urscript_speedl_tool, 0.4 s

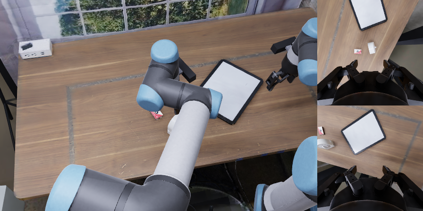R 435 1010 724, -8 100 3, 89 6 44, 85. L 38 1012 646, 8 100 5, 57 0 -82, 85. Camera 1238, 0 85 53, 100 0 0

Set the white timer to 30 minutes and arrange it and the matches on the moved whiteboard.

speedl(in_tool([0.119, 0.120, 0.101, 0.10, 0.05, -1.25]), a=5) # right
rq_move(0) # right
speedl(in_tool([0.189, -0.109, 0.136, -0.06, 0.10, 0.53]), a=5) # left
rq_move(0) # left
